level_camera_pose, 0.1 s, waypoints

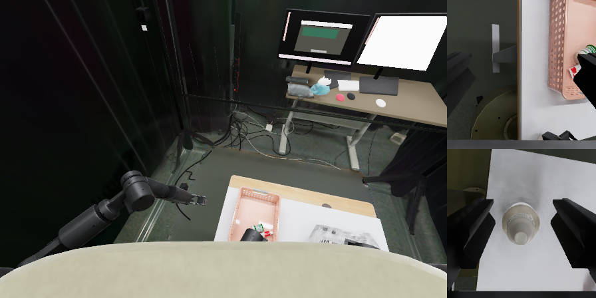R -30 943 123, -22 98 2, 9 0 100, 47. L -119 766 367, 42 88 22, 90 -37 -23, 76. Base. Camera 988, 0 75 66, 100 1 0
R493736281478598502509500600047 L470691342542588522590463477076 B500500500

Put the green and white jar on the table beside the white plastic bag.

R494726280480598501509500600049 L470691342541588522590463477078
